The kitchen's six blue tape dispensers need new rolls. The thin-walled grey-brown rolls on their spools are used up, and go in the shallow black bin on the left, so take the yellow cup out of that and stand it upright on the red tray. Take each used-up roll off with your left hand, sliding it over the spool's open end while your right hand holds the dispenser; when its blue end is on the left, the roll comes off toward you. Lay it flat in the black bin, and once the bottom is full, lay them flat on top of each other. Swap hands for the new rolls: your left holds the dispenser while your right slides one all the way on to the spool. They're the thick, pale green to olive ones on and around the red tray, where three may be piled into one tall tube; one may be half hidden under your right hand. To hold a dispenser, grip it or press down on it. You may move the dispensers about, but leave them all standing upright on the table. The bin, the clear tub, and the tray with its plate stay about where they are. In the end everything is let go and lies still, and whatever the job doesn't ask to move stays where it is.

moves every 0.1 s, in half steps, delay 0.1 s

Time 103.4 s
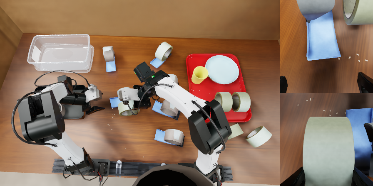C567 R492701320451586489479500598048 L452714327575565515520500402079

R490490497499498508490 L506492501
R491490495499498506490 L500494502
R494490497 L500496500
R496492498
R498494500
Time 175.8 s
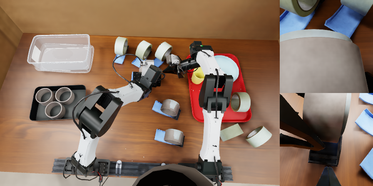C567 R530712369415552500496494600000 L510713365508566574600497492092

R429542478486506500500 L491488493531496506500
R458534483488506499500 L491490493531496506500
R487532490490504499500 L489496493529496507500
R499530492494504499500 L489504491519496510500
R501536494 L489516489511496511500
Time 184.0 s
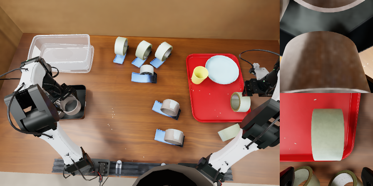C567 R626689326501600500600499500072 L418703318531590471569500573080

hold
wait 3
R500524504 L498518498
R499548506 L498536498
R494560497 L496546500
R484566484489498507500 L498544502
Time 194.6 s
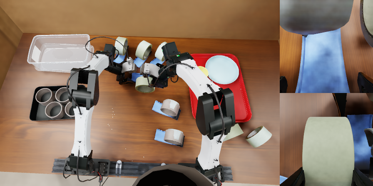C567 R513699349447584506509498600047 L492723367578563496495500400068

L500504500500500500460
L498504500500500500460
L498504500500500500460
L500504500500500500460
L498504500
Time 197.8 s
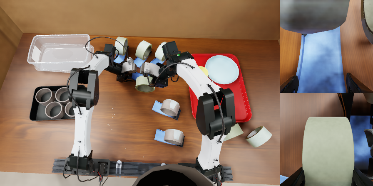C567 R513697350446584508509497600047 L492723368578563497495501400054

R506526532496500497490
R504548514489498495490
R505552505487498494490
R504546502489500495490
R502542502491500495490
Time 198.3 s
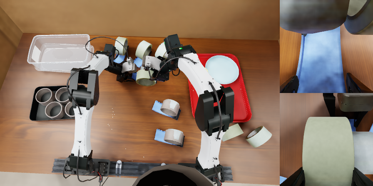C567 R514694355446584510509494599047 L492723368578563497495501400054

R502542502491500495490
R502542502492500497490
R502542500491500495490
R502538500494500497490
R502522500
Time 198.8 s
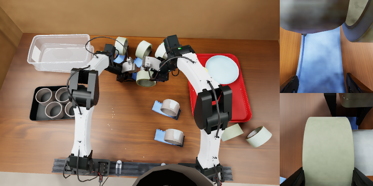C567 R514697355447584507509497600047 L492723368578563497495500400054

R502510500
R502508500
R502508498
R502506498
R502508496
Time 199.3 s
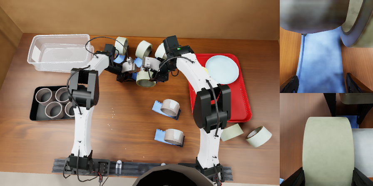C567 R514698356447585508509497600047 L492723368578563497495500400054

R502508496
R502506496
R502506496
R502506496
R502504496
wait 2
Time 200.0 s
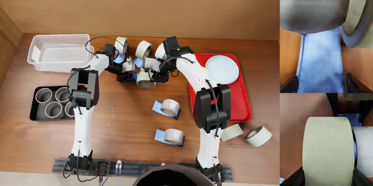C567 R514699355448585507509498600048 L492723368578563497495500400054

hold
R501498506
R501498512498500498490
R500496518
R499490524
R497480529508500501490
R500476530510500501490
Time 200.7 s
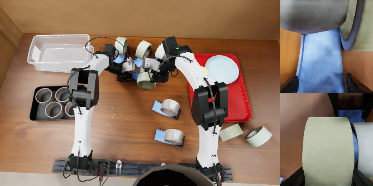C567 R515702356449586503509501600048 L492723367578563497495500400054

R500476532510500501490
R501476538514500502490
R500500500500500500490
R500500500
hold
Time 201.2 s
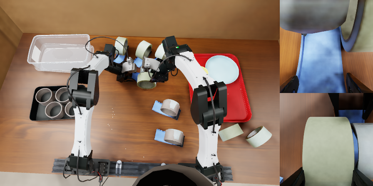C567 R515702356449586502508502600048 L492723368578563497496500400054

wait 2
R496492497502500500490 L500498500
R493484489504500502490 L500496500498500500490
R493478491 L500496500
R491474493506500501490 L500496504
R493472495 L500496502
R495474495 L500496504
R495474495 L500496504
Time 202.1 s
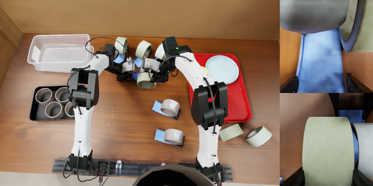C567 R515702356449586503508501600048 L492723368578563497495501400054

R495474495 L500496504
R495474495 L500496504
R496472497 L500496504
R494472499 L500496504
R492474499 L500496504
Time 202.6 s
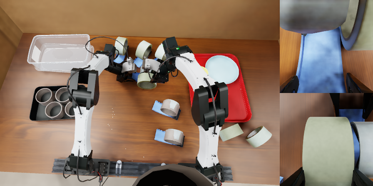C567 R515701355449586504508500600048 L492723367578563496495500400054

R492480499 L500496504
R494490497 L500496504
R496498498 L500496504
L500496504
L500496504
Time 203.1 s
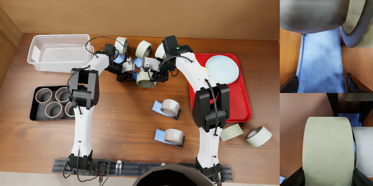C567 R514699355449586506508498600048 L492723367578563496495500400054

L500496504
L500496504
L500496502
L500496502
hold
L500496502
L500496502
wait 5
R501500506
R503500512498500500490
R504498520
R503504526
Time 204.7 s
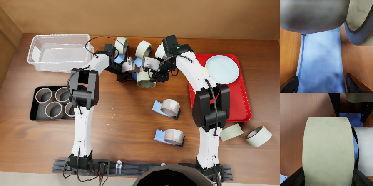C567 R514697355449586505508499600048 L492723368578563496495500400054

R507520525
R507530525
R505528528500500500490
R508526531504500500490 L502498498
R510522535508500499490
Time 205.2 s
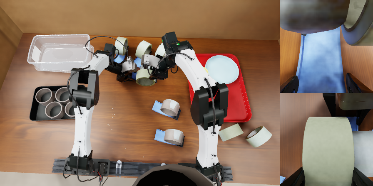C567 R513696357448585504508500600048 L492723368577563497496499400054

R511522537508500499490 L502498496
R511522541510500499490 L502498496
R500500500500500500490 L502498496
R500500500 L503498496
L503498496
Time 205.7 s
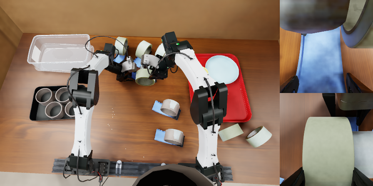C567 R513696357448585504508500600048 L491723368577563497497500400054

R505500505 L503498496
R505500507 L503498496
R505500507 L503498496
R506506499 L502496498
R507512493 L498496500498500500490
R509518493504500502490 L498496502
R512518497 L500496502
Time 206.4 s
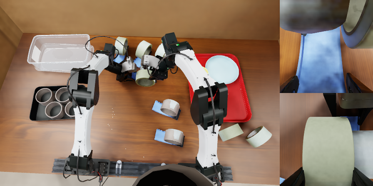C567 R513697357448585504508500600048 L491723368577563496495500400054

R509510495 L499496508
R507504495 L499496508
R507500495 L499494508
R507500495 L499496508
R507500495 L499496510
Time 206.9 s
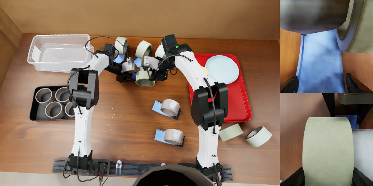C567 R513699357448585505508499600048 L491723367577564496495500400054

R507500495 L501496508
R506500497 L501496506
R506500499 L500496504
L500496504
hold
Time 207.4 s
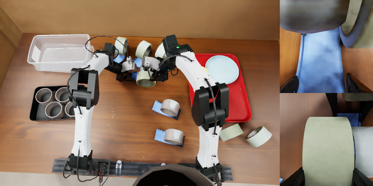C567 R514699356448585505508499600048 L491723368577564496495500400054

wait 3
R497500504
R497500510498498500490
R496500517
R497502523
R497514527
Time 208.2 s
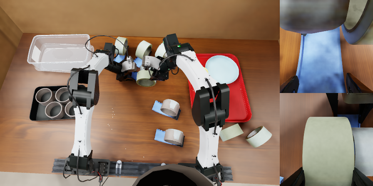C567 R514696357447585506507498600048 L491723369577564497496500400054

R499526526498500498490
R499526526
R500524530502500500490
R500522532504500500490
R500520536506500499490
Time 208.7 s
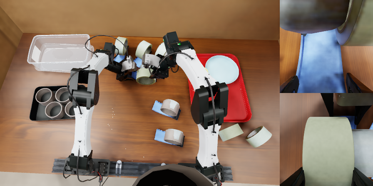C567 R514696359447584506507497600048 L491723369577564497496500400054

R501520538508502497490 L500502498
R500518534506502497490 L500504496
R500516534 L500504496
R500518534 L500504496
R500518534 L498506496
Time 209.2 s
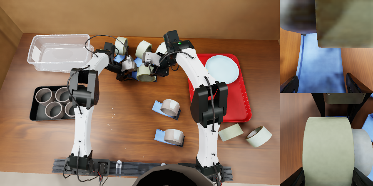C567 R514697363447584509507494600048 L492722369578563497496500400054

R500520530 L498506496
R499520524 L498506496
R499520524 L498506496
R499520524 L498506496
R500518530 L498504498
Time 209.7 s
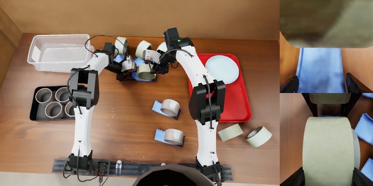C567 R514697366447584509508494600048 L492722369578563496496500400054

R500516532
R499516526
R500516530
R502514534
R503514540
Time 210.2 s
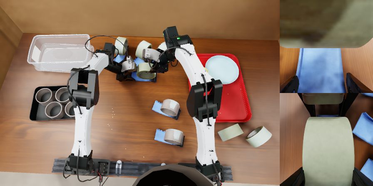C567 R514697368447585507508496600048 L491723369577564497496500400054

R503512542508500499490
R505512538510500499490 L504498498
R506510534510500499490 L506496497
R506510534510500499490 L505496495
R506510534510500499490 L505498495
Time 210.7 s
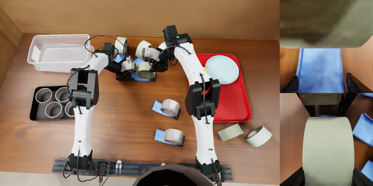C567 R514698368447584506507498600048 L491723369576564497497500400054

R506510534510500499490 L505498495
R500500500500500500490 L507498495
R500500500 L507498493
L507498493
L507498493
R500506502 L502496498500500498490
R500512502 L496496502498498500490
R500510502500500500520 L496496502
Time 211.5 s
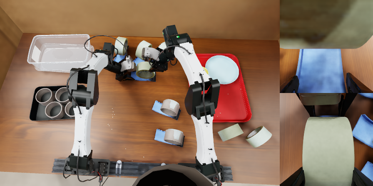C567 R513698369446584505507498600048 L490723369576564498497500400054

R502510502500500500520 L496496502
R502508502500500498518 L497496504
R503512492 L495496511
R503512492 L494496513
R501510492 L492496513
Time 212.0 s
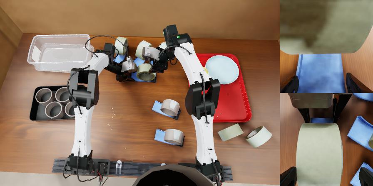C567 R513698370445583507507496600067 L491723368577564496496498400054

R501510492 L491496511
R501510494 L493496511
R502510496 L493496509
R518482496 L493496509
R534456496 L495496509
R546434500504502500500 L497496506502498502525
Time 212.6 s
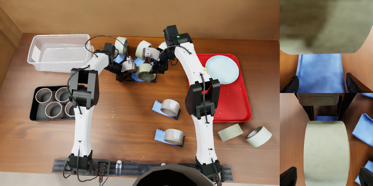C567 R515697368446584504507500600067 L491723368577564496496498400054

R551432506510502501500 L499496506502500502525
R562440480514510498500 L499496506502500502521
R570428463522516497500 L499496506
R594426430520530496500 L476474505
R612442414511542495500 L456454503
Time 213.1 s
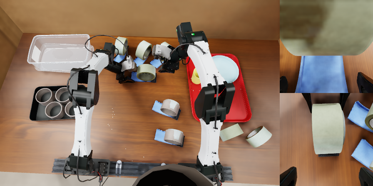C567 R527687364448584512513493599067 L491722368577564496497497400078

R613494422472544501460 L444438507
R604534441439540509460 L439430513512500503500
R573562469432528524460 L458426505515500510500
R542564499448520535472 L476422499516500516500
R513540506472512532486 L494416470507488527500
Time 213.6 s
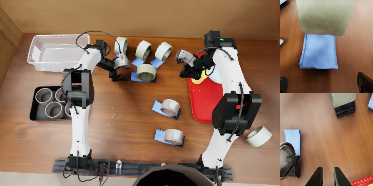C567 R549686350448585504537518591007 L482715368575566496500494400078

R495514509489506524500 L502424437494474535500
R487496510498500516500 L518440399473452525500
R489494507499500512500 L527452378458434515500
R493502507499500508500 L551462375452426516515
R495506505499500506500 L574464382455426524515
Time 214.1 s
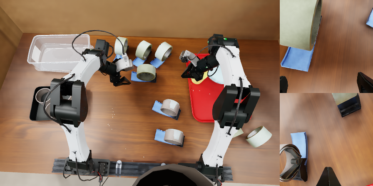C567 R551689350440580499538530588000 L486700353566575506521489403082

R495508505 L602462391467428530507
R496506502 L608462394476424535500
R498504502 L601466401486418534500
L592472408494412533500
L581482418505406528500
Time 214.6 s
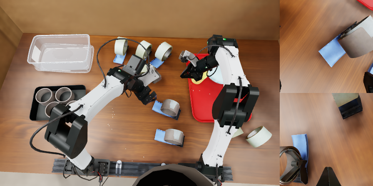C567 R550690351438578498537532587000 L513690327550586513555481419092

L576484426515404522500
L562490450526410517500
L555496473534418512500
L529530505529434511500
L509550521526450511500
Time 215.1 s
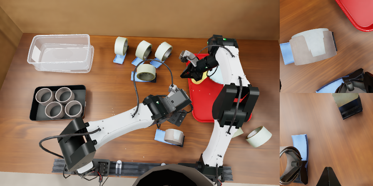C567 R550690351438578498537532587000 L535689307529589535584493447092

L492540537519466508500
L479532539515480506500
L477522529511488507500
L474520519507492511500
L474518517507494511500
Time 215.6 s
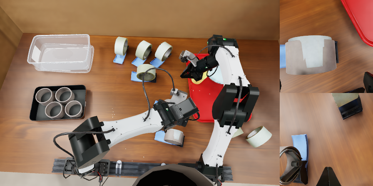C567 R550690351438578498537532587000 L538694309524586544591495459092

L476518515507494511500
L476518515507494511500
L475518513507494511500
L481514512505496509500
L487510510503498506500
L493506505
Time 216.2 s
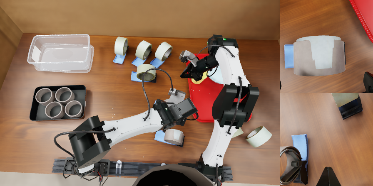C567 R550690351438578498537532587000 L535695311520586547592500461092

L496502500
hold
hold
hold
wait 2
L504520502
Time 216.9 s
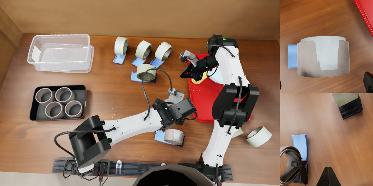C567 R550690351438578498537532587000 L534696311519586547592501462092

L508538503498502498500
L505552505
L501556506
L503552508
L505548505
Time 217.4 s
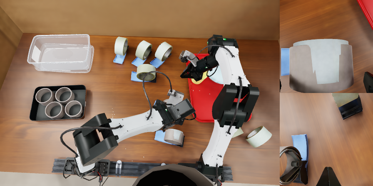C567 R550690351438578498537532587000 L536703313520585548592500462092

L505548505
L502548504
L502540504
L502532500
L502518498
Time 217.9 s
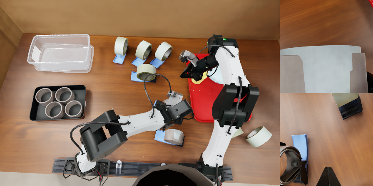C567 R550690351438578498537532587000 L536711316519585548592501462092

L502512496
L502508496
L502508496
L502508496
L502508496
L502508496
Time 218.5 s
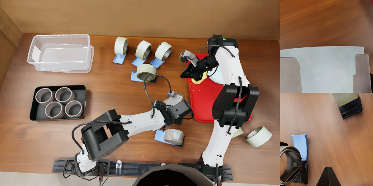C567 R550690351438578498537532587000 L536712316519586548592501461092

L502504498
hold
hold
hold
hold
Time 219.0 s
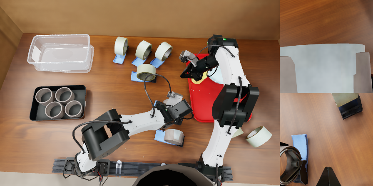C567 R550690351438578498537532587000 L536713315520586546592500461092

L500498500500498500460
L500500500500498500460
L500498500500498500460
L500498500500500500460
L500498500500500500460
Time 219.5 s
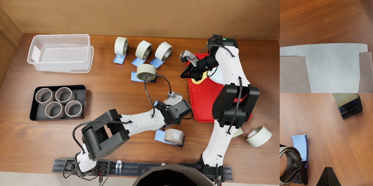C567 R550690351438578498537532587000 L536713315520587546592500461080

L500498500500500500460
R478516487485520494500 L500472502
R454530473470542486500 L498446502502498500490
R439544459452556500500 L490436517504494498490
R426536457446562517500 L486428534505488491490
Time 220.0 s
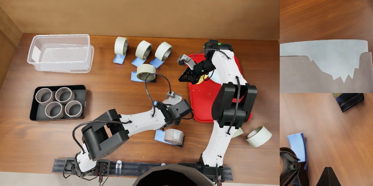C567 R547699348440580496547539579000 L534713314516588544592503461080

R434530468457550529500 L467432562509476489490
R437524477466534534500 L450442583510468487490
R444502491485516526500 L437450592513464488490
R450494500496506515500 L431454591513464490490
R462492499499502508500 L434456585513466492490
